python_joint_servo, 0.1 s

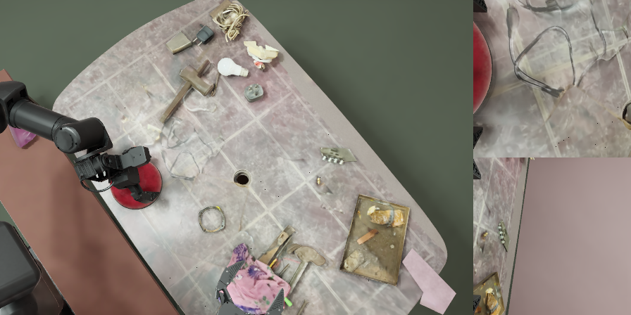R joints 3 -10 -33 -148 -8 67 43, 485 -333 260, 92 28 -26, 29 -96 -1, 108. L joints -42 50 -56 -122 115 49 68, 405 84 39, 41 -18 -89, -39 -92 0, 108. Camera 417 -301 1476, 15 19 -97, 79 -61 0
right.servo_j([0.055, -0.174, -0.580, -2.591, -0.139, 1.175, 0.753])
right.gripper.move(0.108)
left.servo_j([-0.741, 0.867, -0.978, -2.123, 2.002, 0.861, 1.189])
left.gripper.move(0.108)

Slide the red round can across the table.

left.servo_j([-0.672, 0.954, -0.966, -2.240, 2.000, 0.815, 1.198])
